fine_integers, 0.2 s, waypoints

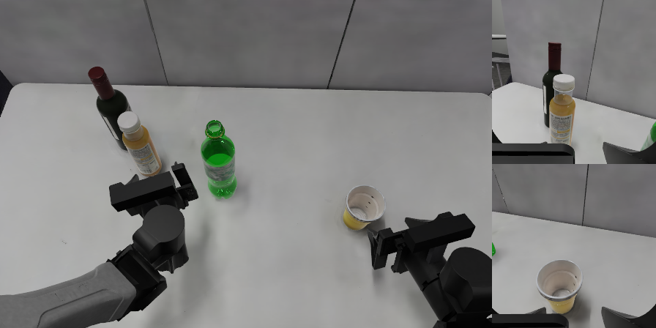R 290 -261 90, 91 25 -33, 28 -96 3, 73. L 375 172 129, 95 31 -9, 32 -94 9, 74. Camera 50 -7 796, 46 2 -89, 3 -100 -1
29039,-26102,9005,-24303,-3723,-17258,7341,37467,17190,12913,-21610,-4436,-20101,7400

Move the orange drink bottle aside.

28793,-24308,3405,-24199,-4239,-16400,7340,38800,19825,10913,-21058,-4123,-19001,7400
